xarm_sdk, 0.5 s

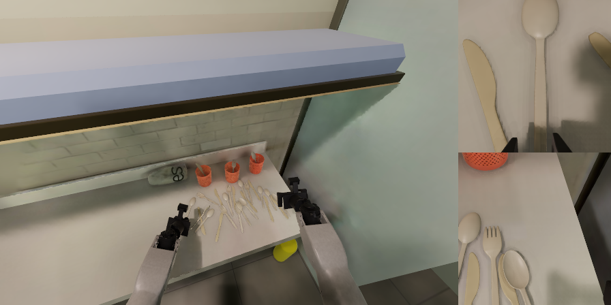R 587 -227 153, 80 4 -59, 10 -99 7, 90. L 513 288 31, 71 -3 -70, -19 -97 -15, 20. Base. Camera 157 61 849, 72 0 -70, 0 -100 0
right.set_servo_cartesian([586.9, -226.9, 153.1, 173.2, -53.2, 11.2])
right.set_gripper_position(846)
left.set_servo_cartesian([512.8, 288.2, 31.3, -168.1, -44.3, -19.2])
left.set_gripper_position(190)
base.move(0.0, 0.0, 0.0)

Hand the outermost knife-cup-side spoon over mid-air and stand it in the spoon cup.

right.set_servo_cartesian([586.9, -227.0, 153.0, 173.2, -53.1, 11.1])
right.set_gripper_position(838)
left.set_servo_cartesian([514.7, 289.6, 22.4, -168.1, -44.3, -19.2])
left.set_gripper_position(208)
base.move(-0.3, 0.2, 0.0)
